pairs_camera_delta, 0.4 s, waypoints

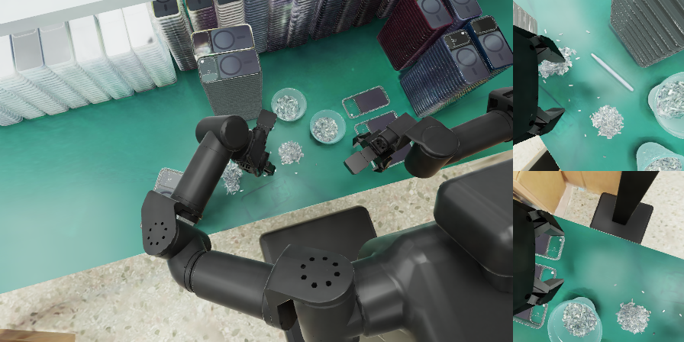R 340 -46 935, 1 22 98, -58 -79 18, 85. L -9 -14 941, 0 20 98, 93 36 -8, 90. Camera 968, 0 -21 -98

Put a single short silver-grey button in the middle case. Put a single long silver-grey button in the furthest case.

R: position x=-123 y=+9 z=+0 rotation rx=+0.5 ry=-4.5 rz=-20.0 grip=+1 | L: position x=+0 y=+0 z=+0 rotation rx=+0.0 ry=-0.1 rz=+0.0 grip=-1
